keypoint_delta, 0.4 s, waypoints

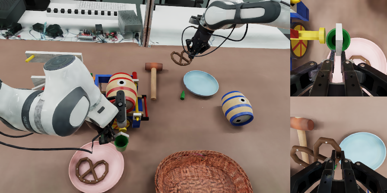R 307 587 823, -14 99 0, 99 14 8, 11. L -56 616 341, 30 95 3, 13 0 -99, 10. Camera 745, 8 75 66, 99 -10 0

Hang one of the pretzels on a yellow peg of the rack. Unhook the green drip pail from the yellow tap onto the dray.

R463471477493495533471494529 L469476484498500511501499491
